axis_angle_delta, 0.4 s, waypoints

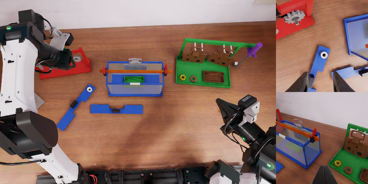R 233 -238 252, 85 48 -21, 50 -87 0, 0. L 421 277 200, 21 -21 -95, -24 -96 16, 28. Camera 72 27 797, 35 -1 -94, -4 -100 0

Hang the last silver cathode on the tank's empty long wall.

right position: 0.0 0.0 0.0; rotation: 0.41 0.70 0.59 0.1
left position: 0.0 4.8 -2.4; rotation: -0.05 0.30 0.95 23.5; gripper: 3.6
